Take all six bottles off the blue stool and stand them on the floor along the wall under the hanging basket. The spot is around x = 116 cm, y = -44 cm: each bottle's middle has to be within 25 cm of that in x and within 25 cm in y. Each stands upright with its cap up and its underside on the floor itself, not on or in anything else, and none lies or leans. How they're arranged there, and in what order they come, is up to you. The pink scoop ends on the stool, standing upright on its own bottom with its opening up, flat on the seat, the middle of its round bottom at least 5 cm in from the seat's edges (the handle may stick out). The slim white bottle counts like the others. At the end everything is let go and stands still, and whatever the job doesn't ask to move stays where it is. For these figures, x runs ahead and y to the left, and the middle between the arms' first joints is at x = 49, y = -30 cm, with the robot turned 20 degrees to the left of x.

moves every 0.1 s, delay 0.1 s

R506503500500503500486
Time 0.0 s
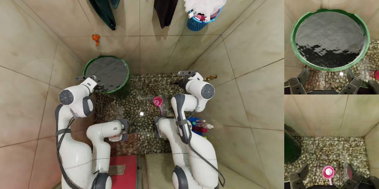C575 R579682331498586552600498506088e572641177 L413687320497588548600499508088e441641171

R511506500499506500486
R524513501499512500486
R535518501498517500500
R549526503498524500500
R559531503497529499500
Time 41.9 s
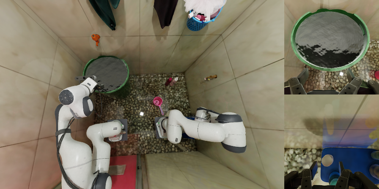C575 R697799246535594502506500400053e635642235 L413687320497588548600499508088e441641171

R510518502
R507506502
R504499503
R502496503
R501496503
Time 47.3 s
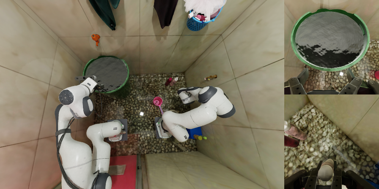C575 R655796333522594525576500435028e617640280 L413687320497588548600499508088e441640171

R458543570500484499490
R457546568500484499490
R456548566501485499490
R455551564501486499490
R454554561501487499490
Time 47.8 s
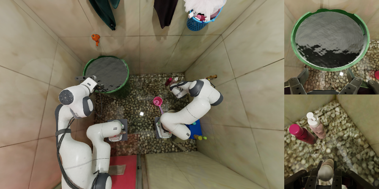C575 R635806357515594530588501453028e610650297 L413687320497588548600499508088e441640171

R453556559500487498490
R451558557500487498490
R450559557500487498490
R449560556501487498490
R450561556501487498490
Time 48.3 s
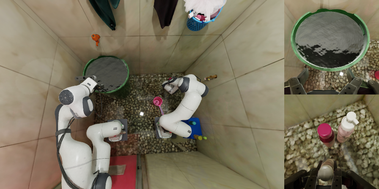C575 R612820378509594533595501469028e599664311 L413687320497588548600499508088e441640171

R454560552501488498490
R457559549501489498490
R469561540501491498490
R478564531501493498490
R493566519501496498490
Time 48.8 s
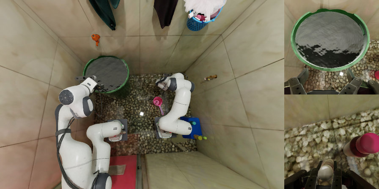C575 R592835395504594534599501484028e585681319 L413687320497588548600499508088e441640171

R502567510
R508558504
R509549502
R508539502
R506532502
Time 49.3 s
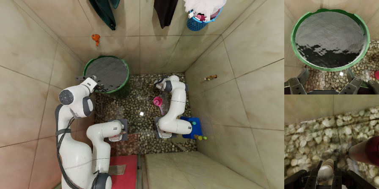C575 R590850398504594534599501485028e581696321 L413687320497588548600499508088e441640171

R504526500
R504522499
R504520497
R504518496
R505518496
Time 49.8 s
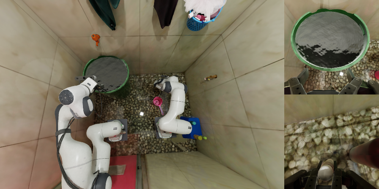C575 R590853400504594535599501485028e581701321 L413687320497588548600499508088e441640171

R505518495
R504517495
R504514496
R503508499
R502502501
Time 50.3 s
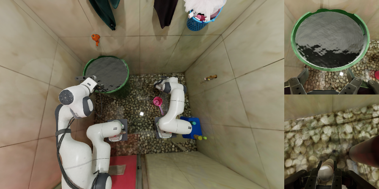C575 R591857398505594534599500487028e581704320 L413687320497588548600499508088e441640171

R501497502
R500495502
R499496500
R498497499
R498497498
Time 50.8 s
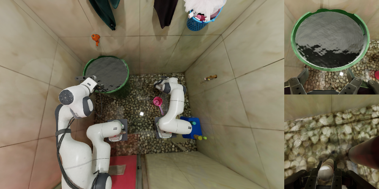C575 R592858399506593535599499486028e581706320 L413687320497588548600499508088e441640171

R498497498
R498497498
R498497498
R499498497
R499498497
R500498497
R500498497
R500498498
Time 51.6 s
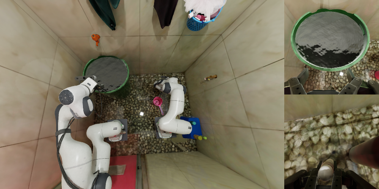C575 R592858399505593535599500486028e582706320 L413687320497588548600499508088e441640171

R500498498
hold
hold
hold
hold
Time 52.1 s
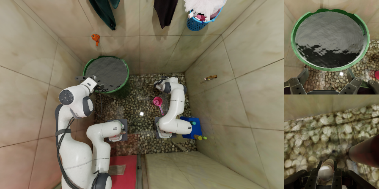C575 R592857398505594535599500486028e582704320 L413687320497588548600499508088e441640171

hold
hold
R500501501500500500522
R500501501500500500522
R500501501500500500522
R500501501500500500516
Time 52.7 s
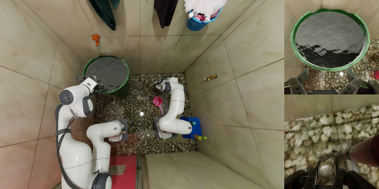C575 R592857398505594535599500486040e582704320 L413687320497588548600499508088e441640171

R500493500
R499485498
R499468494
R498453489
R501441479
